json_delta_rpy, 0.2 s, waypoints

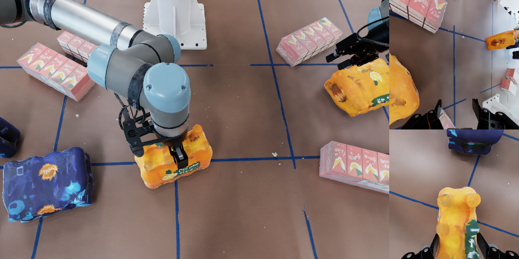R 611 -16 149, 0 1 -100, -95 -32 -1, 80. L 355 503 184, -6 -53 -85, -1 -85 53, 71. Camera 852 -4 791, -42 7 -90, 6 100 5

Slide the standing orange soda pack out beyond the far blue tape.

{"right": {"position": {"x": 29.1, "y": -5.1, "z": 0.0}, "rotation": {"roll": -0.4, "pitch": -0.1, "yaw": -11.0}, "grip": 0.76}, "left": {"position": {"x": -12.7, "y": 106.4, "z": -4.7}, "rotation": {"roll": 5.7, "pitch": -12.1, "yaw": -21.1}}}
